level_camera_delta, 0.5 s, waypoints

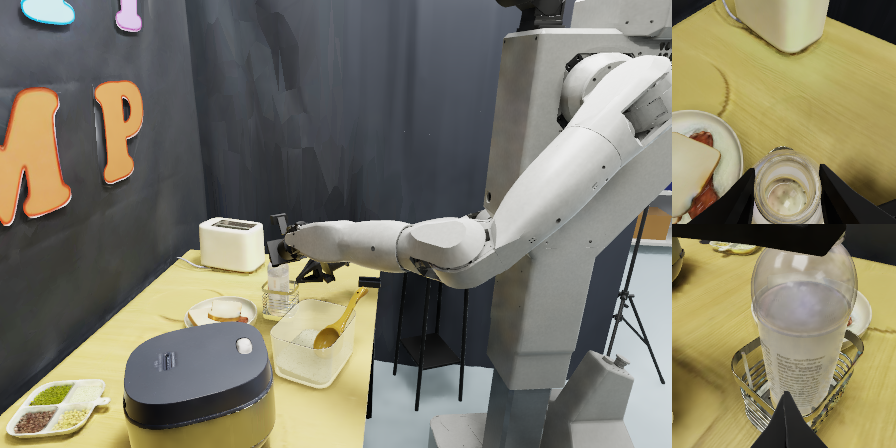R -108 609 1187, -85 32 -41, -44 1 90, 0. L -168 528 1168, -40 57 72, 87 0 49, 39. Base. Head 0 56. Camera 725, 0 34 94, 100 0 0

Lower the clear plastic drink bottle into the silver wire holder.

R501498500501500500500 L501500501500500500531 B500500500
